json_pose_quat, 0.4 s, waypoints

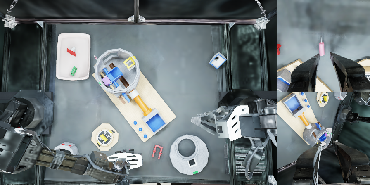R -15 -164 351, -4 68 -73, -23 70 67, 24. L -172 37 24, 5 -16 -99, -11 98 -16, 21. Camera 7 6 846, 10 -2 -99, 0 -100 2
{"right": {"position": [-0.015, -0.164, 0.351], "rotation": [0.023, -0.114, 0.923, 0.367], "gripper": 0.024}, "left": {"position": [-0.172, 0.037, 0.024], "rotation": [0.022, -0.057, 0.995, -0.081], "gripper": 0.021}}

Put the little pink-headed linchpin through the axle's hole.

{"right": {"rotation": [0.023, -0.114, 0.922, 0.368], "gripper": 0.025}, "left": {"position": [-0.172, 0.030, 0.016], "rotation": [0.019, -0.054, 0.995, -0.085], "gripper": 0.020}}
